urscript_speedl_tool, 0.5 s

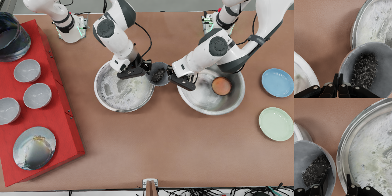R -18 811 417, 36 93 -2, -93 36 -3, 36. L 121 822 393, -33 94 12, -89 -35 30, 5. Camera 1046, -1 95 33, 100 1 0

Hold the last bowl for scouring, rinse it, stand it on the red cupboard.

speedl(in_tool([0.000, 0.000, 0.001, 0.00, 0.00, 0.00]), a=5) # right
rq_move(151) # right
speedl(in_tool([0.000, 0.000, 0.000, 0.00, 0.00, 0.00]), a=5) # left
rq_move(255) # left
